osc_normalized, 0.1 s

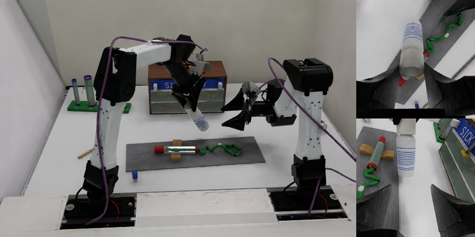R 338 -110 101, 8 100 -3, 96 -7 26, 69. L 326 16 154, 16 -48 -87, -76 -62 20, 39. Camera -765 120 822, 83 -5 -55, -5 -100 0

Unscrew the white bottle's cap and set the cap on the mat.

[0.002, 0.001, -0.002, 0.000, 0.000, 0.000, -0.47, 0.000, -0.003, 0.000, -0.002, -0.003, 0.004, 1.00]
